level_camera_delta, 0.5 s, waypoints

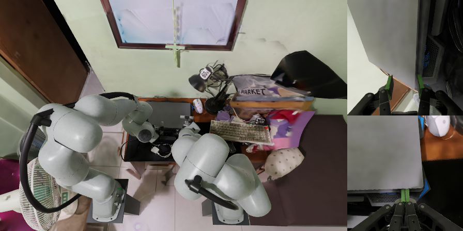R 71 1115 548, 2 81 58, 100 1 -5, 0. L -197 1091 584, -14 78 61, -4 61 -79, 50. Camera 1170, -1 86 51, 100 1 0

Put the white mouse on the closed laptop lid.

R500494493500500499540 L515475479484502497493
